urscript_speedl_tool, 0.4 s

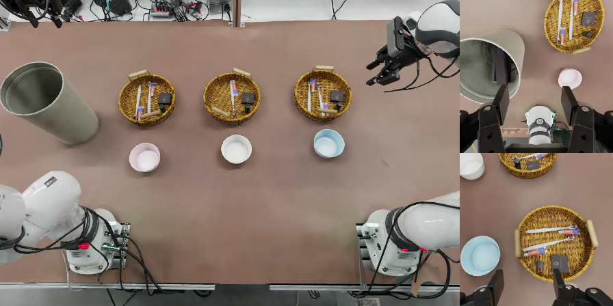R 468 783 575, -41 91 6, 16 0 99, 60. L -508 578 599, -2 99 -10, 100 2 -1, 60. Camera 1054, -1 94 35, 100 1 0

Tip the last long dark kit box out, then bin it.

speedl(in_tool([0.000, 0.000, 0.000, 0.00, 0.00, 0.00]), a=5) # right
rq_move(79) # right
speedl(in_tool([0.001, 0.002, 0.001, 0.00, 0.01, 0.00]), a=5) # left
rq_move(80) # left
